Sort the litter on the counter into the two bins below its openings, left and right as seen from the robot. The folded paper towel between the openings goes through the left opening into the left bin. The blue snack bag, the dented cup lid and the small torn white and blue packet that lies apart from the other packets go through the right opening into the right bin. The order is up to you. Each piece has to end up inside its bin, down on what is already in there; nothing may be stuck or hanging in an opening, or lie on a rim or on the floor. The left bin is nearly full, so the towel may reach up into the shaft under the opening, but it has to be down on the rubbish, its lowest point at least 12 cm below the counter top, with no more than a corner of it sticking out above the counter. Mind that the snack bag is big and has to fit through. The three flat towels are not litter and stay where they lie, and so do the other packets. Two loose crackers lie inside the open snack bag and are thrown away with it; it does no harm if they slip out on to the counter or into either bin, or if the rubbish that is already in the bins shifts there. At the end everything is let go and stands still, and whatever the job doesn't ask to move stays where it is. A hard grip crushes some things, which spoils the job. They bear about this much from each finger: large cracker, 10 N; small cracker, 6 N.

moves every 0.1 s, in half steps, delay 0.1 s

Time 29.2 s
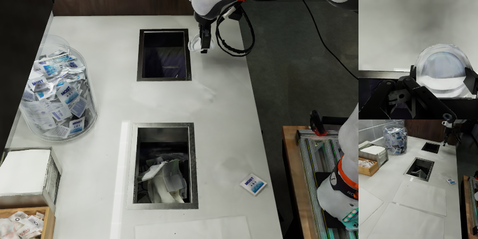C550 R516706504498600508504508400066e587590417

R338536535512508496490
R348568546511508498490
R390610551508508495490
R424636553507508497490
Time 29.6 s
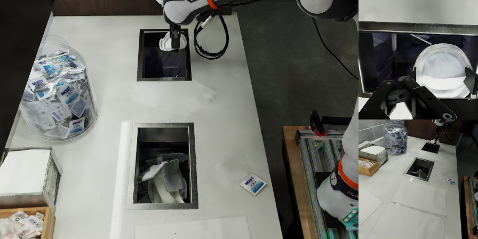C550 R493707505498599515505515401066e577598421

R456650550504508498490
R474654548503508499490
R483648541503508499490
R486642536502508501490
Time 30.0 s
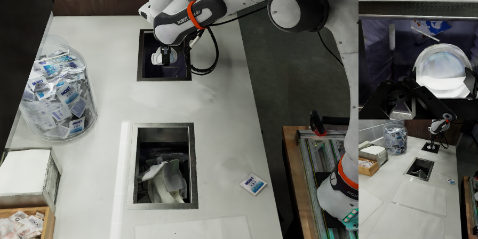C550 R487728509500599516505516401066e568611428

R486616529502508501490
R487592525502506501490
R486556522502506501490
R487528517503506499490
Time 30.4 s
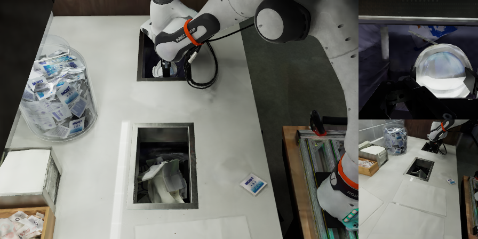C550 R487744512499599516504516401066e564622433

R489512514503506499490
R492506512503506499490
R497508508503508499490
R500510507501508498490
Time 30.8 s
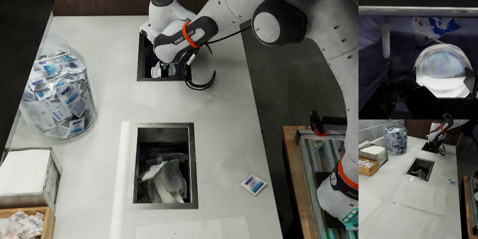C550 R485746513499599517504517402066e563624433

R500512504500506500490
R501510503
R499506502
hold
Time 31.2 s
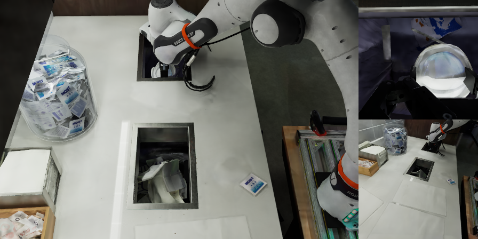C550 R485747514499599517502517402066e563625434

hold
R501496498
R502496497
R502498497
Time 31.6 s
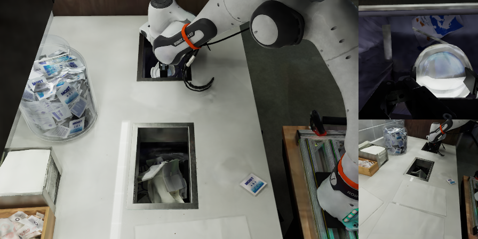C550 R485747514499598517501517402066e563626434

R502498497
R502498497
R502498497
R502498497
R501496498500500500522
R501496498500500500522
R501496498500500500522
R501496498500500500517
